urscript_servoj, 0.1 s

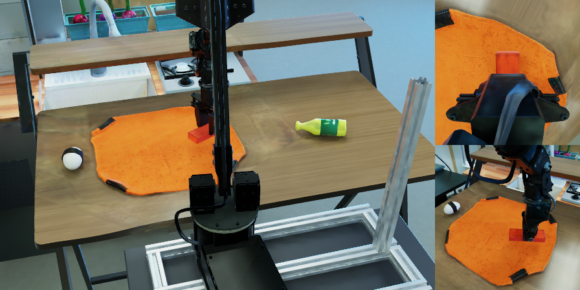R joints -10 22 16 2 49 50, 329 -62 50, -2 0 -100, -89 -46 1, 29. Camera -570 167 661, 79 -22 -58, -26 -96 0
servoj([-0.1766, 0.3884, 0.2850, 0.0404, 0.8555, 0.8735])
rq_move(125)

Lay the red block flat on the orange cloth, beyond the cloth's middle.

servoj([-0.0397, 0.4714, 0.1065, 0.0297, 0.9374, 1.2623])
rq_move(180)
